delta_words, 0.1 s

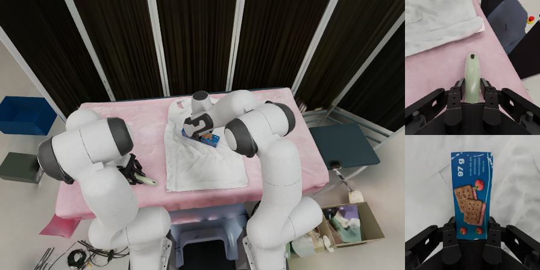R -20 1098 732, 0 100 1, -41 1 -91, 43. L -323 1100 477, 52 84 -12, -22 0 -98, 28. Camera 1142, -1 83 56, 100 1 0

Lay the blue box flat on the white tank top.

R left 2 tipnear 1 close 40 L left 2 down 5 away 4 tipright 1 close 28
